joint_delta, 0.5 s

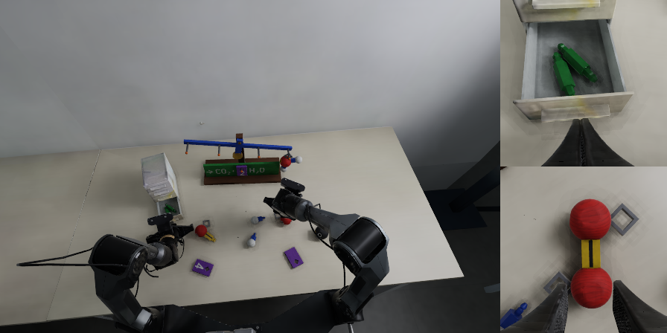R joints 34 101 -57 -25 46 82, 312 -173 85, 29 -18 -94, -52 -86 0, 35. L joints -24 108 -20 -39 -40 5, 322 261 36, 74 14 -66, 19 -98 1, 0. Camera -87 -25 983, 56 -3 -83, -9 -100 -3

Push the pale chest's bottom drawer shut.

R478529496481481495499 L499502508495491504500
